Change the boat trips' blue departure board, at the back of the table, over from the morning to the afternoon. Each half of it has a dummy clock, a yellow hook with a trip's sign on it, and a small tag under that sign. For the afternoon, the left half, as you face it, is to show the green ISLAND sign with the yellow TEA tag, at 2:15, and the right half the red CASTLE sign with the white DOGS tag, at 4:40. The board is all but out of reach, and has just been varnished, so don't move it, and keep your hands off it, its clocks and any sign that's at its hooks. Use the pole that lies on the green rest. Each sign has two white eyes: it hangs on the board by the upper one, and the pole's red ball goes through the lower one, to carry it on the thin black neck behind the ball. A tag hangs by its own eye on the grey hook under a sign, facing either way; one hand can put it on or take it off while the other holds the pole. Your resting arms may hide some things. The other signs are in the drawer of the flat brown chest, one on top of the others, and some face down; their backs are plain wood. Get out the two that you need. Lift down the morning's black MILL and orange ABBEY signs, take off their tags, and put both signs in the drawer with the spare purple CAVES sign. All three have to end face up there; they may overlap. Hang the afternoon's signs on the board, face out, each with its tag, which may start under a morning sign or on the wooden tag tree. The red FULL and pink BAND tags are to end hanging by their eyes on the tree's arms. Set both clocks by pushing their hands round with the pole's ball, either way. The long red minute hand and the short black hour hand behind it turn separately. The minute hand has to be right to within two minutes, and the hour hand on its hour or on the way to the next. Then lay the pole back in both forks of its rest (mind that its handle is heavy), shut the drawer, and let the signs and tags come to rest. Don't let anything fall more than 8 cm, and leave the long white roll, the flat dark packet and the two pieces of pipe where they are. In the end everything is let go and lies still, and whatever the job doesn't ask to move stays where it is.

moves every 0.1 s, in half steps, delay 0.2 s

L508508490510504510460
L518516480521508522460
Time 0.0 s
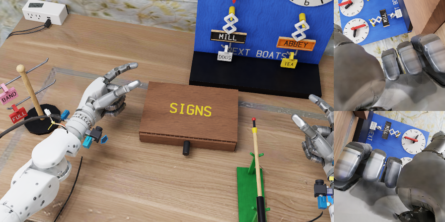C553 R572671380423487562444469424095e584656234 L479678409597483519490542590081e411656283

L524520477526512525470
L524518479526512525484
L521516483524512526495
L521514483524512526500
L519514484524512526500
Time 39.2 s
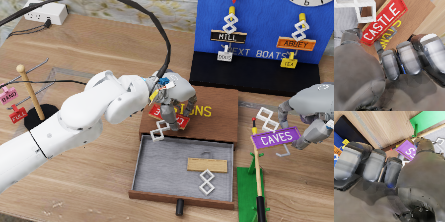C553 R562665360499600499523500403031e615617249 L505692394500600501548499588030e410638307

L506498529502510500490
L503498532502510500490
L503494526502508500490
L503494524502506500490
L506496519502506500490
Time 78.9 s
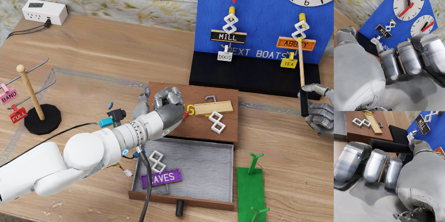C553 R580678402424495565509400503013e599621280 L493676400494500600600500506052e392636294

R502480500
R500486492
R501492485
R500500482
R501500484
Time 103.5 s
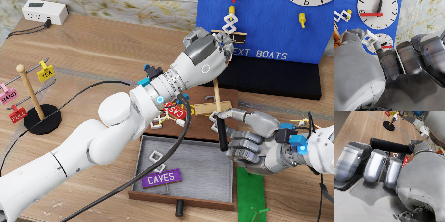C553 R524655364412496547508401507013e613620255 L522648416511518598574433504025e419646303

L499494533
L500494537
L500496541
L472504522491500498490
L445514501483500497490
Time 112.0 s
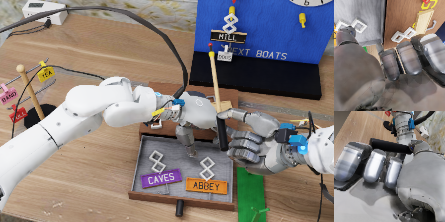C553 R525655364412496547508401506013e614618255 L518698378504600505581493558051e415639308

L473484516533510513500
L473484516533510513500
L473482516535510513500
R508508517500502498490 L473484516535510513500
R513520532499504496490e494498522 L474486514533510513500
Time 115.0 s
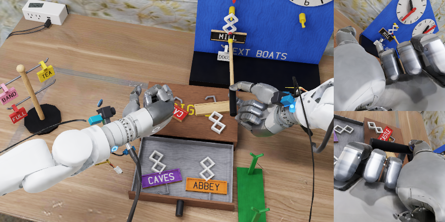C553 R537675399417505556501401510012e599620281 L487675402494500600600499506051e388631294

L498504498
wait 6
R500500510
R500500520
R501498524
R503500524
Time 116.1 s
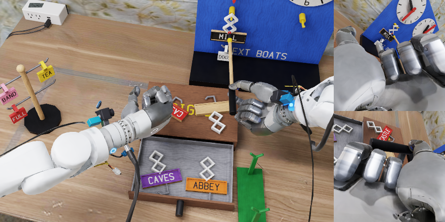C553 R536676401417505556501401510012e597620283 L487676402494500600600500506051e388632294

R502500520
R502500512
R502500510
R502502512
R501500516
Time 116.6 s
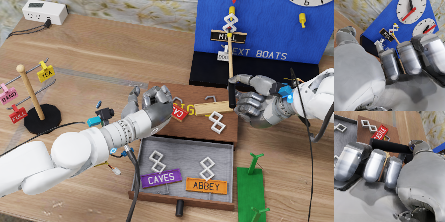C553 R537676405417505556501401510012e594618287 L487676402494500600600500506051e388632294

R501500516
R500500512
R501500504
hold
hold
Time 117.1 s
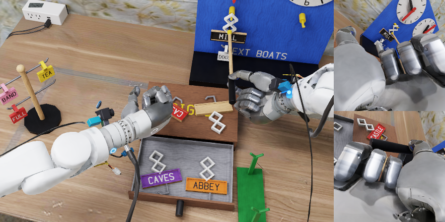C553 R537676408417505556501401510012e592617290 L487676402494500600600500506051e388632294

hold
R500492500
R500482500
R500474502
R502474502
R501482494
R500490488
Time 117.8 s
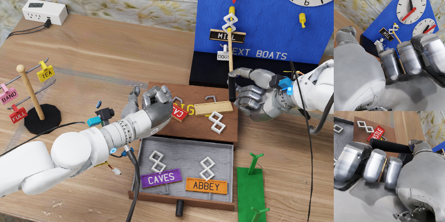C553 R537672408417505556501401510012e593617289 L487676402494500600600500506051e388632294

R499496486
R499500484
R498496480
R497492476
R497494474
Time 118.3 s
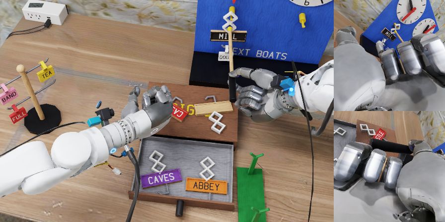C553 R536670404417505556501401510012e596617285 L487676402494500600600500506051e388632294

R497498476
R498502480
R498500482
R499500484
R501500484
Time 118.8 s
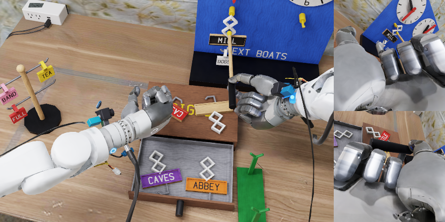C553 R535669399417505555501401510012e600618281 L487676402494500600600500506051e388632294

R501500484
R500500488
R499500496
hold
hold
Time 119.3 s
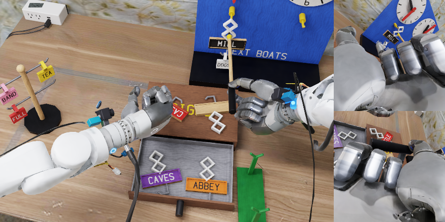C553 R535669396417505555501401510012e602619278 L487676402494500600600500506051e388632294

hold
R492490473500498498490
R485478446502494498490
R483478448502494498490
R483478448502494498490
R479474441502492498490
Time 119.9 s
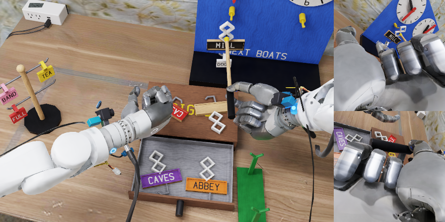C553 R532665387415506553499400510012e606618273 L487676402494500600600500506051e389632294

R483478450502494498490
R483478450502494498490e525474472 L529506502
R481474441502494498490e528468470 L558514504
R483478448502494498490 L564510503
R483478448502492498490 L564508505
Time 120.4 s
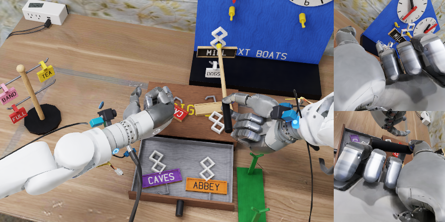C553 R528659374413507548497400508012e611614266 L493678402494500600600500506051e393635295

R481476441502492498490 L567510508
R483478450502494498490 L562508505
R493490475 L562506505
R499498494e506482499 L561508510
Re504482501 L560508506
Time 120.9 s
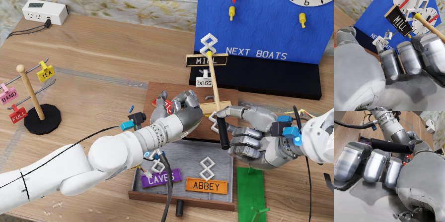C553 R524655364411508544495400507012e615610261 L507682403493500600600500507051e403641299

L536502505
L529500504
L530502506
L533502503
L525500503
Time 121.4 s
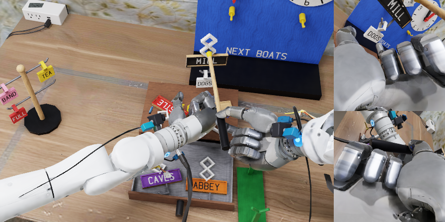C553 R524655364411508544495400507012e616608261 L515684404494500600600500506051e410643302

L521500504
Re504486501 L519498502
Re504484501 L519498502
L517498503
L517500503
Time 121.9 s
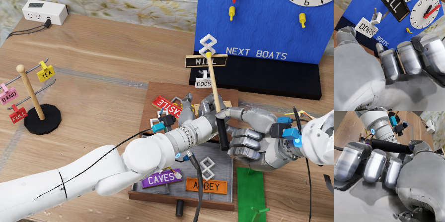C553 R524655364411508544495400507012e616607261 L520685404494500600600500506051e415645303

L513498503
L507496503
L503494504
L502494502
L502494502
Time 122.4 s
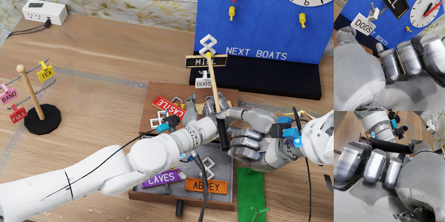C553 R524655364411508544494400507012e616607261 L522685404494500600600500506051e417645303

L502494502
L502496502
L502496500
L502498500
hold
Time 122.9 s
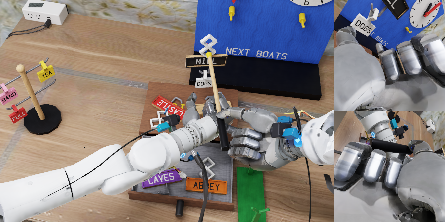C553 R524655364411508544495400507012e616606261 L522685405494500600600500506051e417645304

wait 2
L497502517
L496502527
L494500532
L497496525
L498496521
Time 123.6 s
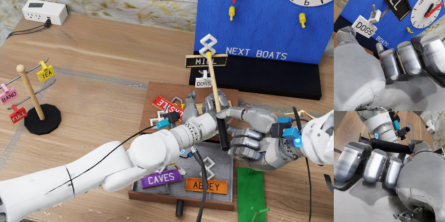C553 R524655364411508544495400507012e616606261 L522686408494500600600500506051e418644305

L500496518
L498498519
L497498517
L497498517
L499496513
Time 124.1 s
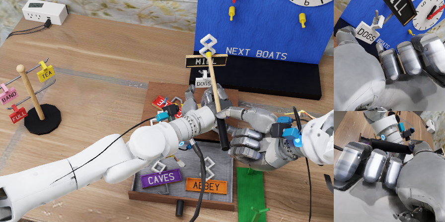C553 R524655364411508544495400507012e616606261 L521686413494500600600500506051e420644306

L500496508
L501496504
hold
hold
L500498500500500500480
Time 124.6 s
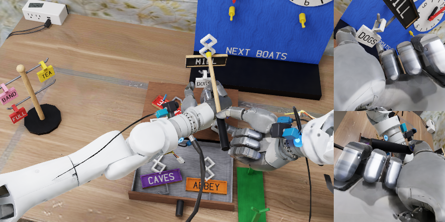C553 R524655364411508544495400507012e616606261 L521685414494500600600500506051e421643307

L500498500500500500480
L500498500500500500494
hold
hold
hold
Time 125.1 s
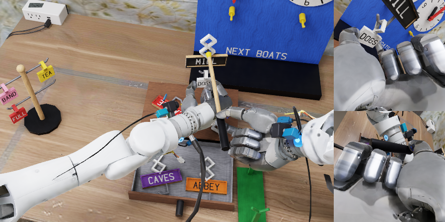C553 R524655364411508544495400507012e616606261 L521685414494500600600500506039e420643307

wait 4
L498494500500498502464
L496486501498498502464
L488486500500500500464
L478490501
L473498499
L476502495
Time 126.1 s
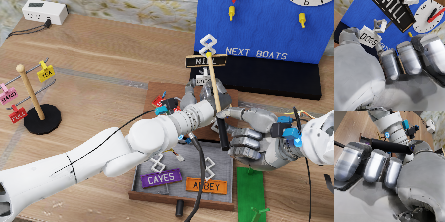C553 R524655364411508544495400507012e616606261 L518682414493499600600501507039e418642307

L474502495
L471502496
L469504468
L471506441498496500490
L482514444
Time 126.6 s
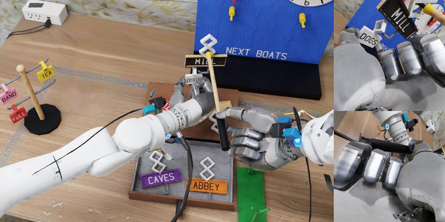C553 R524655364411508544495400507012e616606261 L511681411492499600600501508039e411641304

L464518473498494500490
L438518495500486500490
L433518502500484500490
L437518501498484500490
L431518502498482500490
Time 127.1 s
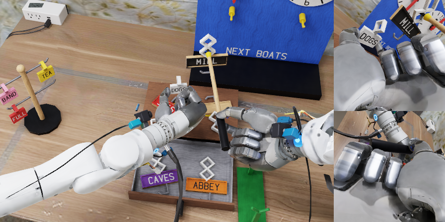C553 R524655364411508544495400507012e616606261 L501684407484499599599501516039e405642300

L431520504500482500490
L431522504500484500490
L429522505498484500490
L426520507498482500490
L428518507500482500490
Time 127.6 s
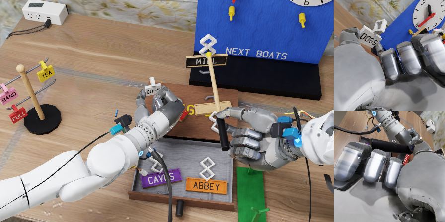C553 R524655364411508544495400507012e616606261 L482687409468500595595501532039e400641296

L427520505500482500490
L429522505498482500490
L430520506498482500490
L428518507500482500490
L428518507500484500490
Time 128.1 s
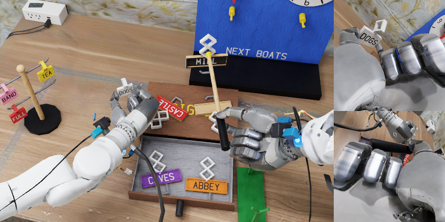C553 R524655364411508544495400507012e616606261 L465690411453500588588500547039e397641293

L427520505498484500490
L426520505500482500490
L428518507500482502490
L429520505498482500490
L432518506500482500490
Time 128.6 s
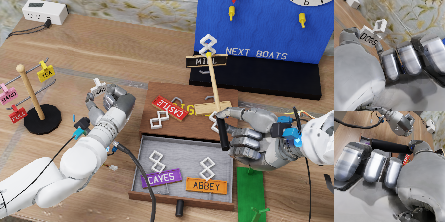C553 R524655364411508544495400507012e616606261 L447694414440500580580500560039e395641291

L438516507500484500490
L458514503498490500490
L471508506
L472506512500496500490
L472506512
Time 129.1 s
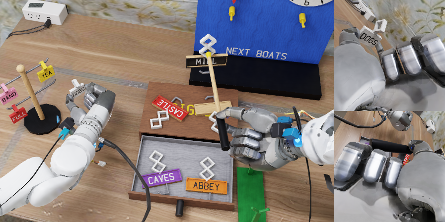C553 R524655364411508544495400507012e616606261 L436696416433500574574501567039e395641290

L482504510
L488502509
L486500509
L486500509
L486500509500498500490
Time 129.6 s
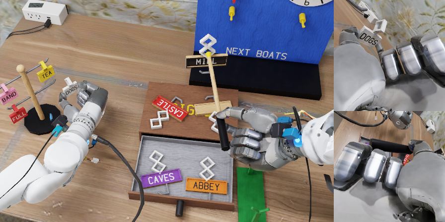C553 R524655364411508544495400507012e616606261 L432697418432500574574501568039e394641291

L486500509
L493500506
hold
hold
hold
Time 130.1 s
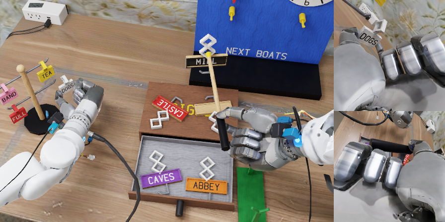C553 R524655364411508544495400507012e616606261 L429697419432500573573501568039e394640291

L485500507
L470500512
L468500505
L476500493
L485506485
L484508483
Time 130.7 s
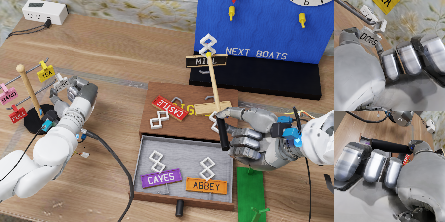C553 R524655364411508544495400507012e616606261 L425696420432500573573500568039e393639291

L485508485
L487506486
L489506488
L491508488
L491512488
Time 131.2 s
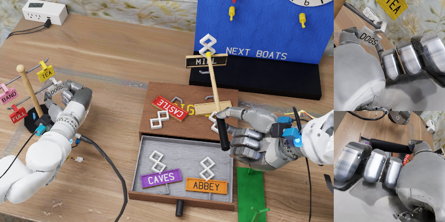C553 R524655364411508544495400507012e616606261 L422697418432500573573501568039e391638289

L489514488
L492512491
L495508495
L499504496
L499504496
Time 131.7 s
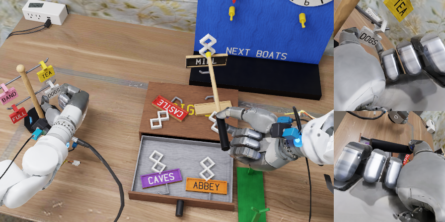C553 R524655364411508544495400507012e616606261 L420699416431500573573500569039e390638288

L499504496
L502504498
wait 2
L500502498500498500516
L500502500500498500516
L502502500500500500513
hold
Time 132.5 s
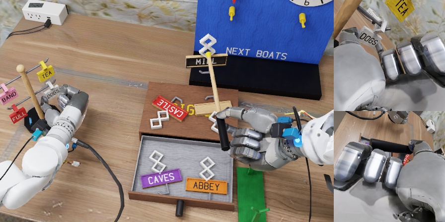C553 R524655364411508544495400507012e616606261 L420699416431500573573500569047e390639287

hold
hold
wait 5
L513500485500500500490
L527500472500500500490
L549496461499504496500
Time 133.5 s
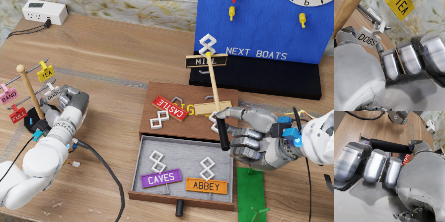C553 R524655364411508544495400507012e616606261 L421699414431500572572500569044e390639287

L558492457499506494500
L552490465499506496500
L565474480501512487500
L582454493504518479500
L594440499505522474500
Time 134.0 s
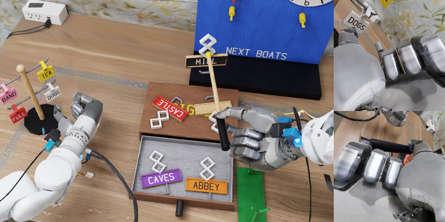C553 R524655364411508544495400507012e616606261 L434696407435503576576496565041e389639285

L592440501505522474500
L592438501505522474500
L592436501504520473500
L593434503504520473500
L597434502505522474500
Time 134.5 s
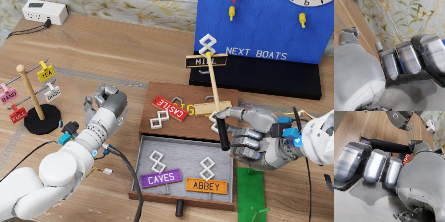C553 R524655364411508544495400507012e616606261 L460682406455515588584474548041e389638286

L597434502505522474500
L595434503504522473500
L595434503506522472500
L595434505506520472500
L593436505504520473500
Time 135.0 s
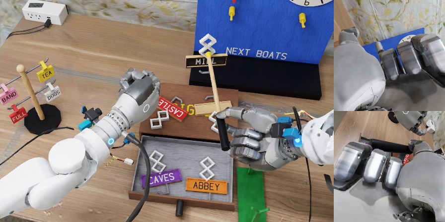C553 R524655364411508544495400507012e616606261 L484667406477519595583453529041e394641289

L595436503505522474500
L595436503505520474500
L595438503504520473500
L596436500504522473500
L595438503505522474500
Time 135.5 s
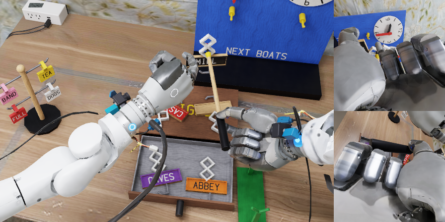C553 R524655364411508544495400507012e616606261 L506654405498519598576436514041e402644294

L558460502503512485500
L519482504501502494500
L501496504
hold
hold
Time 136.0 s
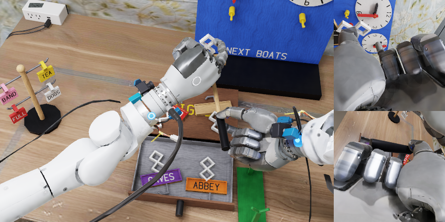C553 R524655364411508544495400507012e616606261 L518647406509517598569428506041e411647298

L500496500
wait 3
L507504513
L511512524
L512514528502500502500
L511512522
L507506515
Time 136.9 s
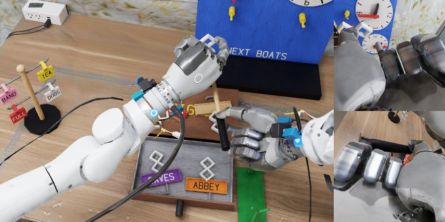C553 R524655364411508544495400507012e616606261 L519649410509516598569427506041e414647299

L502504512
L501502514
L499502515
L501502514
L499502516
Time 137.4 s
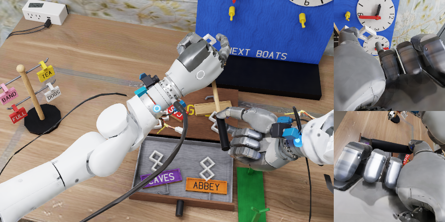C553 R524655364411508544495400507012e616606261 L520649413509516598569428505041e417647301

L500502512
L499500506
hold
hold
hold
